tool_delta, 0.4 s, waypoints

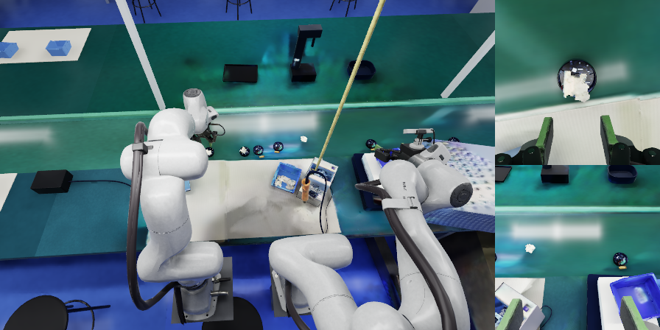R 520 786 561, -6 55 83, 100 0 7, 86. L -213 1071 781, 1 100 0, 100 -1 -9, 45. Camera 1176, 0 85 52, 100 0 0

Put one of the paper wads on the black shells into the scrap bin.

L508499506500500500499
